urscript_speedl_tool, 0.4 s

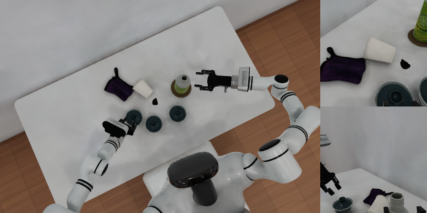R 162 1194 287, -96 24 12, 13 -1 99, 49. L -144 1291 112, 25 80 54, 90 0 -43, 40. Camera 1402, 0 99 14, 100 0 0

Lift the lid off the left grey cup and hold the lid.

speedl(in_tool([0.000, 0.000, 0.000, 0.00, 0.00, 0.00]), a=5) # right
rq_move(50) # right
speedl(in_tool([0.007, 0.000, 0.053, 0.00, 0.00, 0.00]), a=5) # left
rq_move(88) # left
